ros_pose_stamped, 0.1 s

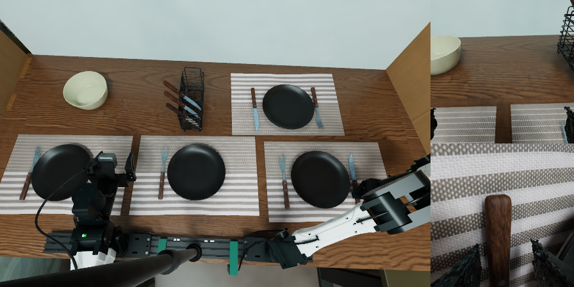R 187 -562 23, -10 38 -92, -3 92 38, 37. L 253 257 167, 97 3 -24, 2 -100 -5, 83. Camera 22 -50 861, 38 0 -92, 3 -100 1
right_pose: {position: {x: 0.1866, y: -0.5617, z: 0.0231}, orientation: {x: 0.025, y: -0.980, z: -0.193, w: 0.044}}
right_gripper: {position: 0.0367}
left_pose: {position: {x: 0.2533, y: 0.2573, z: 0.1672}, orientation: {x: -0.787, y: 0.010, z: -0.617, w: 0.027}}
left_gripper: {position: 0.0827}

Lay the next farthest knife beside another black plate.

right_pose: {position: {x: 0.1913, y: -0.5766, z: 0.0638}, orientation: {x: 0.030, y: -0.990, z: -0.132, w: 0.026}}
right_gripper: {position: 0.0380}
left_pose: {position: {x: 0.2860, y: 0.2420, z: 0.1845}, orientation: {x: -0.797, y: 0.059, z: -0.599, w: -0.050}}
left_gripper: {position: 0.0682}
